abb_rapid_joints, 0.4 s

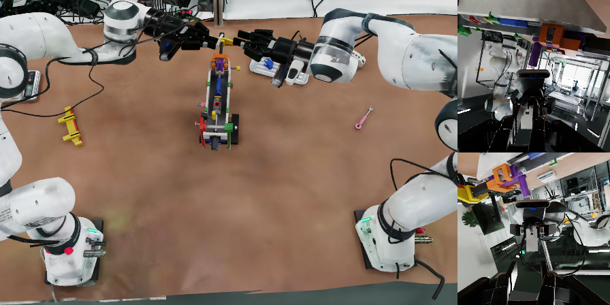R joints 25 -1 10 -131 138 130 44, 498 -47 412, 40 91 -1, -89 39 23, 39. L joints 20 47 -57 -94 -55 113 -76, 518 31 371, -41 -91 -4, 89 -39 -24, 21. Camera -271 20 1221, 43 -2 -90, -4 -100 0
T_ROB_R: MoveAbsJ [24.9,-0.6,9.9,-131.3,137.5,129.9,44.4], vmax, fine, tool0;
T_ROB_R: g_MoveTo 38.8;
T_ROB_L: MoveAbsJ [19.6,47.5,-57.0,-93.6,-55.1,112.9,-76.0], vmax, fine, tool0;
T_ROB_L: g_MoveTo 21.0;

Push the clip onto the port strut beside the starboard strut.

T_ROB_R: MoveAbsJ [26.4,4.6,10.2,-129.4,142.9,126.3,38.1], vmax, fine, tool0;
T_ROB_R: g_MoveTo 39.2;
T_ROB_L: MoveAbsJ [19.9,48.4,-58.1,-92.4,-56.6,112.6,-75.6], vmax, fine, tool0;
T_ROB_L: g_MoveTo 0.0;
